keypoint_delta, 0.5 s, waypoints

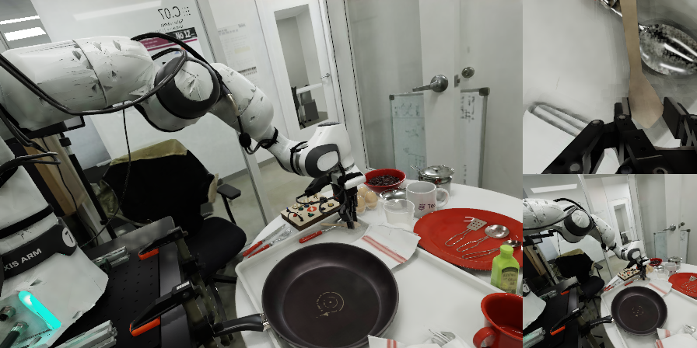R 168 514 733, 3 100 0, 55 -2 83, 37. Camera 548, -10 34 93, 96 27 0

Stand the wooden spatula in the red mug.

R486461493512499532473501471
